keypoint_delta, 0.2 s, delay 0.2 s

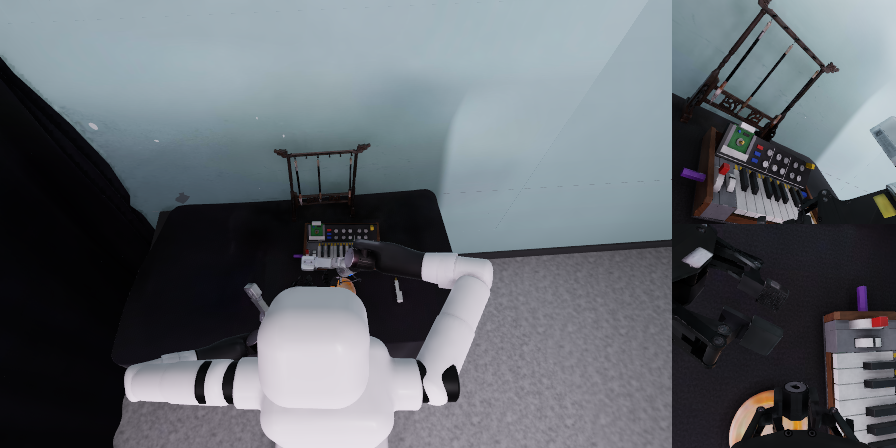R -44 1153 561, -43 88 21, 4 -21 98, 24. L -121 1107 527, 43 11 89, 72 -64 -27, 35. Camera 1257, -1 82 57, 100 1 0

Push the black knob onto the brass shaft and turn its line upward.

R500501500489487529511511474 L500501500502497498496503501
